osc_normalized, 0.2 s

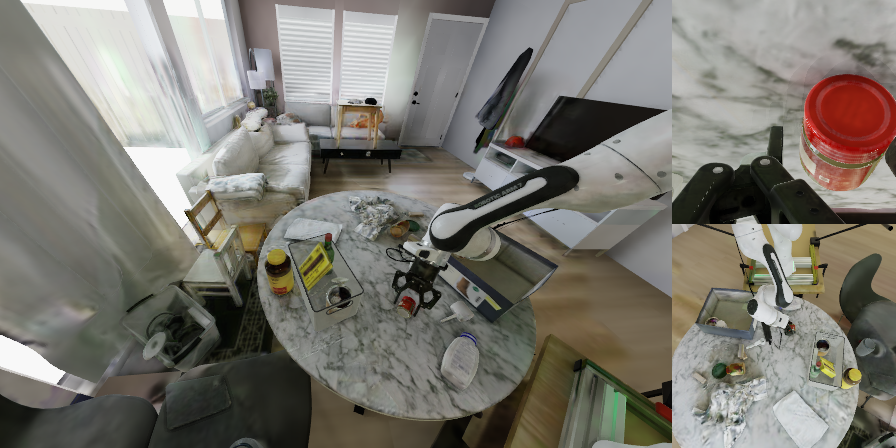R 481 58 27, -15 55 -82, -96 -27 0, 61. Camera 381 449 609, 60 -50 -63, -61 -79 5

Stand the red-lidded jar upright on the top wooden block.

[0.000, 0.001, -0.003, 0.000, 0.000, 0.000, -0.38]
